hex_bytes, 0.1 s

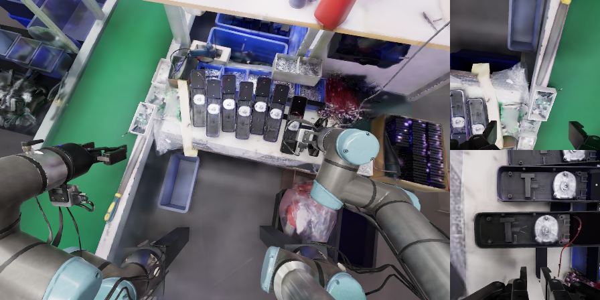R 336 650 224, 15 91 40, 18 -42 89, 20. L -319 490 134, 4 88 48, -100 0 8, 87. Camera 767, 1 97 25, 100 -1 0

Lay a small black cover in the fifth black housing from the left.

6A780E802803825802C5E800800800800800800013
